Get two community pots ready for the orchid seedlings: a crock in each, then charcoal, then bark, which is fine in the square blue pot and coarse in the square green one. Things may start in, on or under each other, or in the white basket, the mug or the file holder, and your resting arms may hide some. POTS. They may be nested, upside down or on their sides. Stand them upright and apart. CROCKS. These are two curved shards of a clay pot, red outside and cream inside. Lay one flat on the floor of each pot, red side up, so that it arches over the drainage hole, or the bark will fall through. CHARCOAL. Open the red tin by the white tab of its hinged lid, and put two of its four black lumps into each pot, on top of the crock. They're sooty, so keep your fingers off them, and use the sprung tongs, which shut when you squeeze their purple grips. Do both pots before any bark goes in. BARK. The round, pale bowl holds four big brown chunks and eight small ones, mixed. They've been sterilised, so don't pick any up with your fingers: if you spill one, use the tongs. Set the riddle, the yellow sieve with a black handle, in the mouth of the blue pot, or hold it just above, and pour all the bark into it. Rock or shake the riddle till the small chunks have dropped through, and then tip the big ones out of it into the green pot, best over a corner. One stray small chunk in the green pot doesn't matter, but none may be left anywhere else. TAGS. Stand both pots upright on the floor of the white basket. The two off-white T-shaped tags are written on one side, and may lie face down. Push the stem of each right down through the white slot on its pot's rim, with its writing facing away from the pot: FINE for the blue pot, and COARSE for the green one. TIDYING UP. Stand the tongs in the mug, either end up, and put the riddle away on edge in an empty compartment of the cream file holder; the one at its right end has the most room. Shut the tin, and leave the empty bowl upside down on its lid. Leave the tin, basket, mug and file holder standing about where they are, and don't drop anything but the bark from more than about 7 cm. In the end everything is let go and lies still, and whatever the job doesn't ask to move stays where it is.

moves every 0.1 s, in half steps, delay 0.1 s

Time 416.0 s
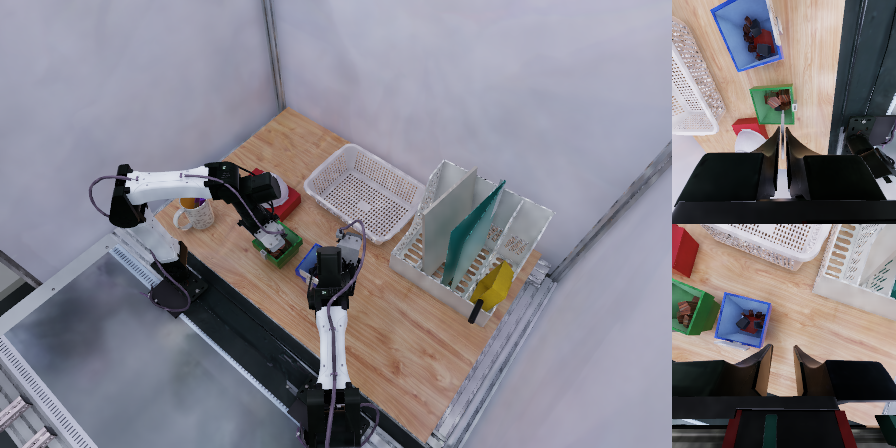C557 R505769384527566570594498465031 L450761412531594487428515432004

R524506500503530501500 L483506492483488514497
R524504500503528501500 L484504494485490513497
R524504500503526501500 L488504496486490512497
R524504500503526501500 L488504496486490512497
R523498501503520498500 L491504494488492511497
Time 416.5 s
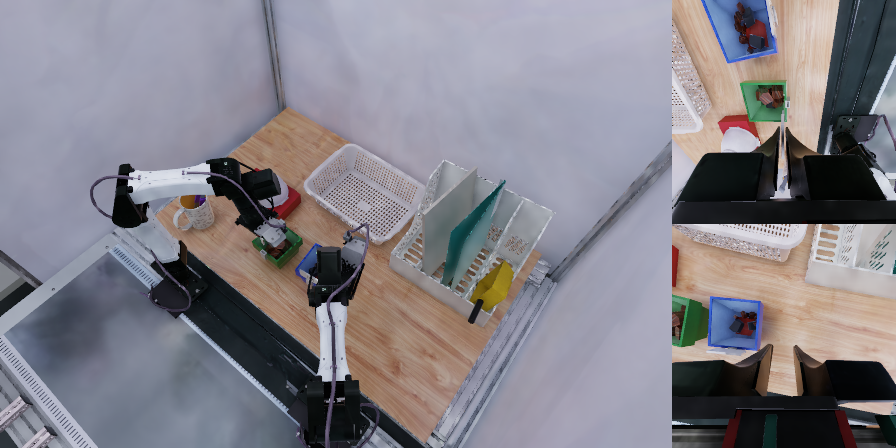C557 R507772383534569564588500453031 L447762412527595484432507427004

R519494504505516497500 L493504493490494510497
R518490505505512494500 L497504492490496507497
R516488506505512494500 L500502493492498506497
R516488506505510494500 L500502493492498506497
R516488506505510494500 L500502493493498504497
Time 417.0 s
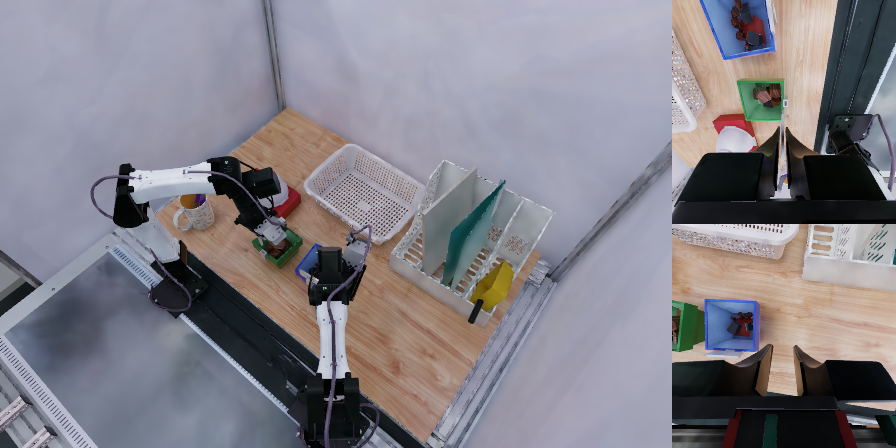C557 R508773383536570562586501449031 L446762412526595482434504425004

R512490507507508496500 L498502494493498504497
R510490508505506497500 L498502497
R506492508506502498500
R501492509
R501492509
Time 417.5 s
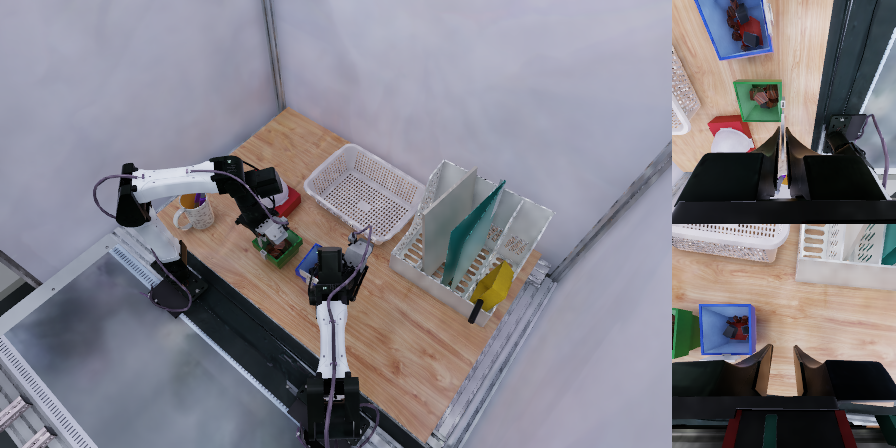C557 R510773382540568561584499446031 L446762412524595479434500424004

R500494507
R499496503
hold
hold
hold
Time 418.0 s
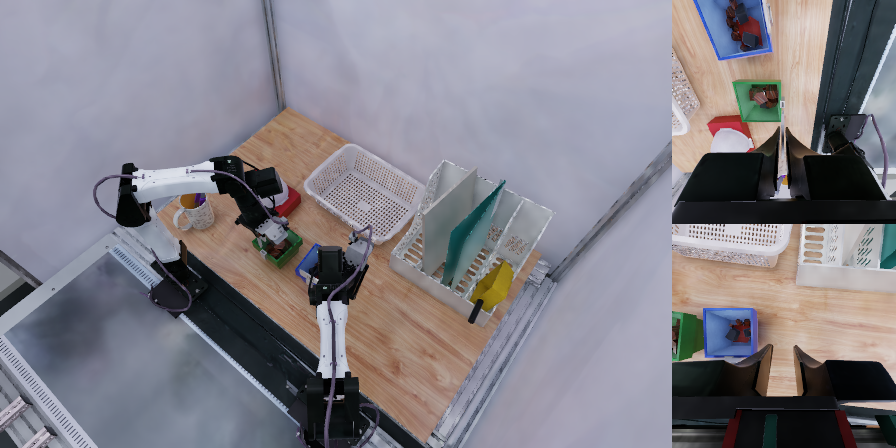C557 R510772384540567563584500446031 L446762411524595479434500424004

hold
L500508500
L502516499
L502516499
L502522499
R497504499 L500528500
R497504499 L500532500
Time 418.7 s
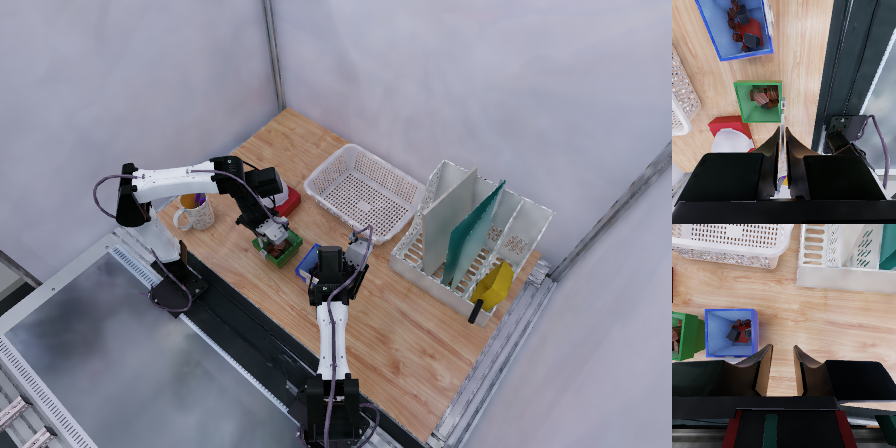C557 R510771384540566563584501446031 L446763412524595479434500424004

R497504499 L500532500
R499504498 L502530499501502497497
R499504498 L500524500
L500518500
L500512500
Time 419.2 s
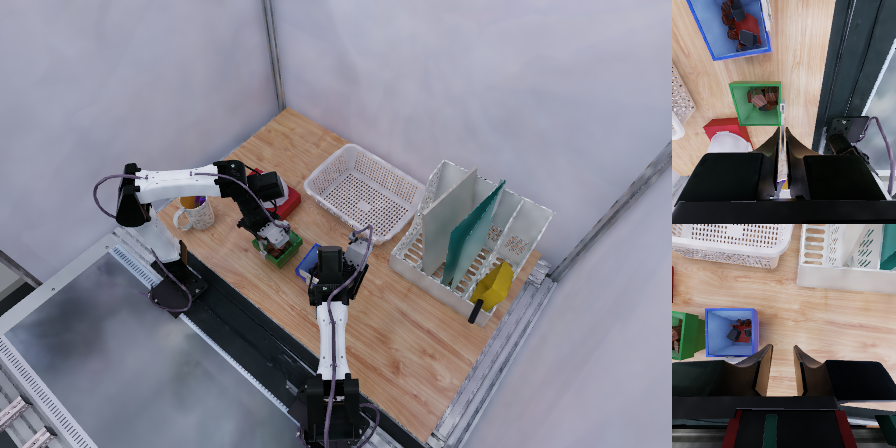C557 R510771384540567563584501446031 L446767412523595479434499424004

L500510500
L497510499
L497506499
hold
hold
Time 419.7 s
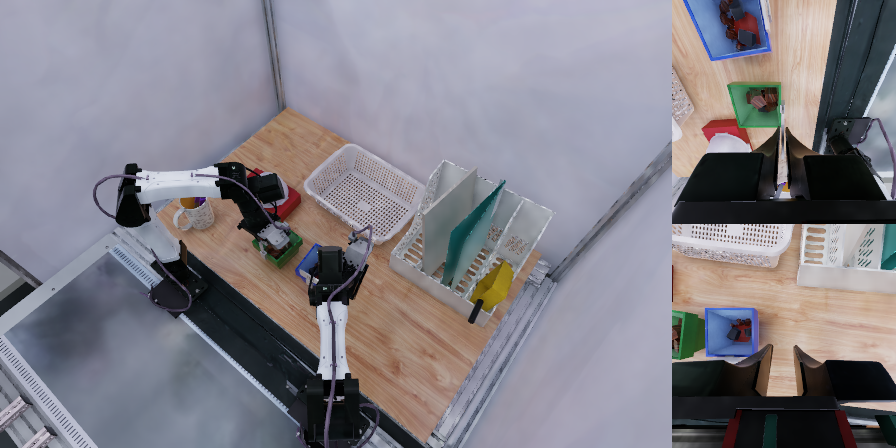C557 R510772383539567563584501446031 L446768411524595479434500424004

hold
hold
hold
hold
L500506500
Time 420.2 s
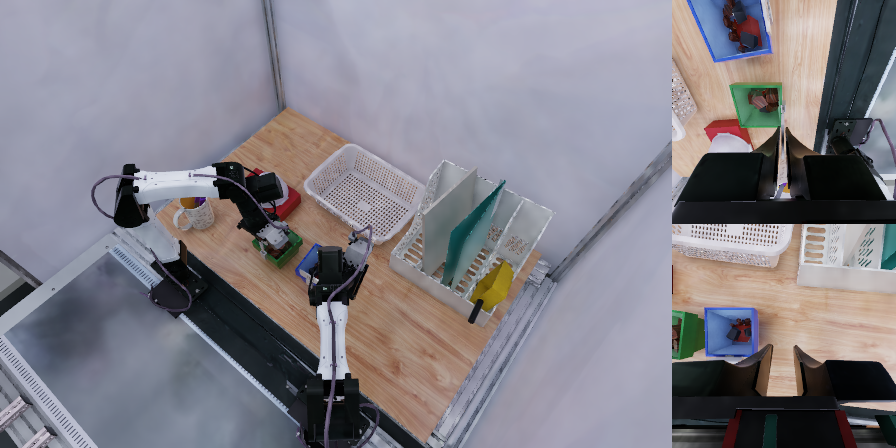C557 R510772383539567563584501446031 L446768411525595479434501425004

L499510498
L499512498
L500510500
L503508501
L503506501
L503508501
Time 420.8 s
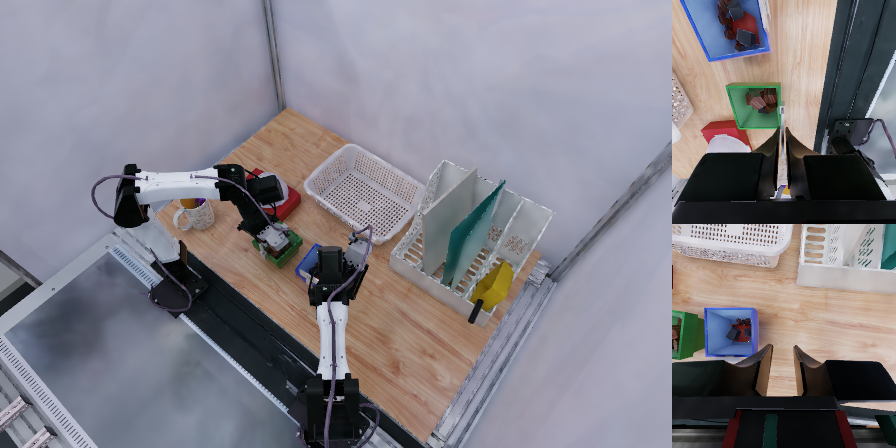C557 R510772383539567563584501446031 L446770411524595479434500425004

L503508501
L500506500
hold
hold
hold
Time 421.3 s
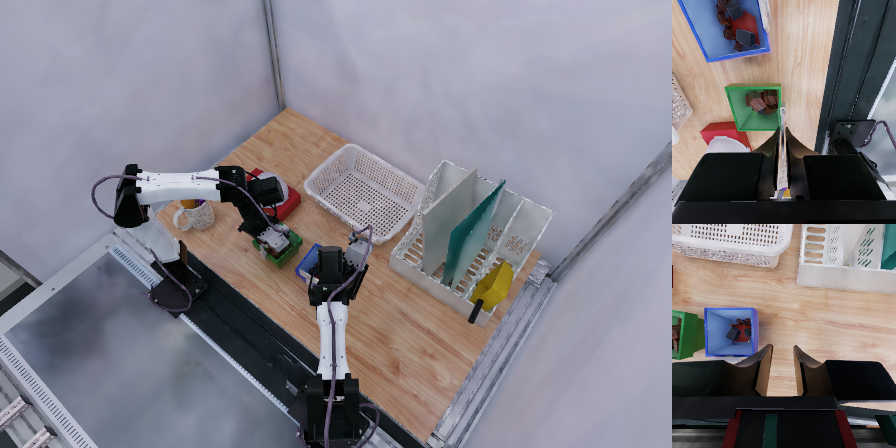C557 R510772383539567563584501446031 L446771411524595479434500425004

hold
L500510500
L500520500
L500530500
L501532502
L503532501
L503532501
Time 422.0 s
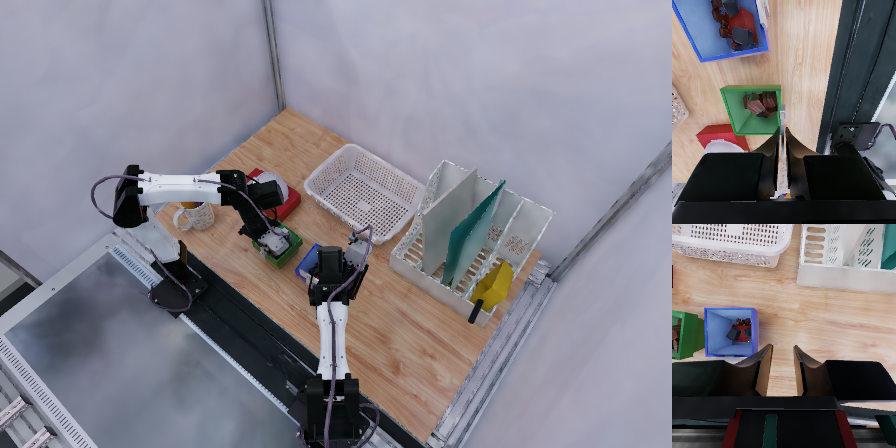C557 R510772383539567563584501446031 L446776411525595479434501425004

L503534501
L503532501
L503524501
L503520501
L503518501
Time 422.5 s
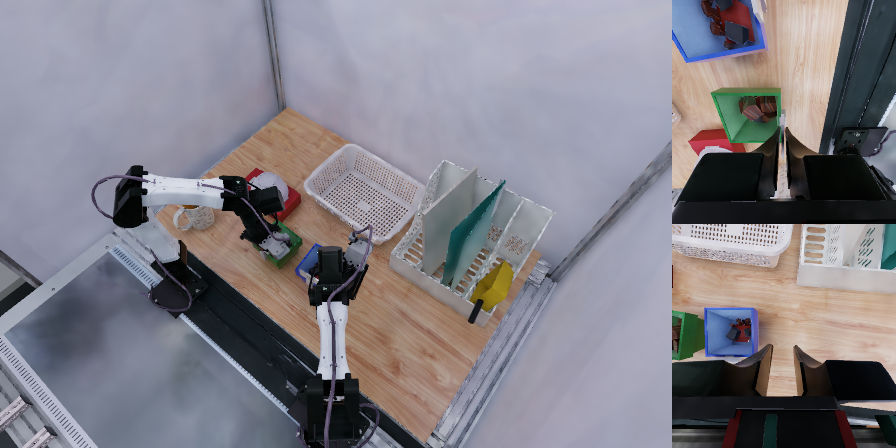C557 R510772383539567563584501446031 L446781411525595479434501425004

L503520501
L503518501
L503518501
L503520501
L503520501
